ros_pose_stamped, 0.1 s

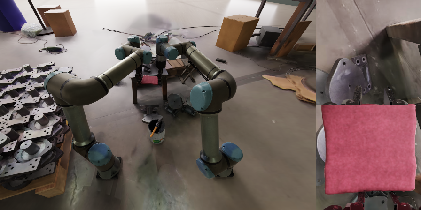R 561 23 345, 0 4 -100, 99 -16 -1, 31. L 551 182 348, -1 -5 -100, 99 -14 0, 30. Camera -340 57 954, 71 -1 -71, -2 -100 0
right_pose: {position: {x: 0.5613, y: 0.0227, z: 0.3454}, orientation: {x: -0.761, y: -0.649, z: -0.014, w: 0.016}}
right_gripper: {position: 0.0309}
left_pose: {position: {x: 0.5511, y: 0.1818, z: 0.3480}, orientation: {x: 0.755, y: 0.655, z: -0.018, w: 0.015}}
left_gripper: {position: 0.0300}

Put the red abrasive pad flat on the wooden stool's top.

right_pose: {position: {x: 0.5740, y: 0.0174, z: 0.3523}, orientation: {x: -0.754, y: -0.656, z: -0.017, w: 0.019}}
right_gripper: {position: 0.0301}
left_pose: {position: {x: 0.5609, y: 0.1675, z: 0.3543}, orientation: {x: 0.752, y: 0.659, z: -0.021, w: 0.016}}
left_gripper: {position: 0.0303}
